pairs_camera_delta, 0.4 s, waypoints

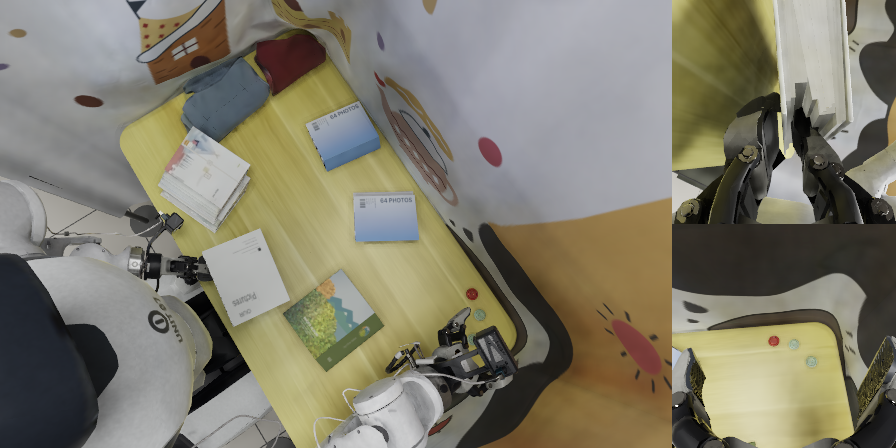R 267 205 762, 78 -34 53, 47 87 -14, 120. L -285 103 1001, 92 8 37, 38 -14 -91, 6. Camera 1086, 0 -16 -99

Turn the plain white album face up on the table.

R: position x=+0 y=+0 z=+0 | L: position x=-1 y=+4 z=+4 rotation rx=-0.3 ry=+0.2 rz=+0.5 grip=+28
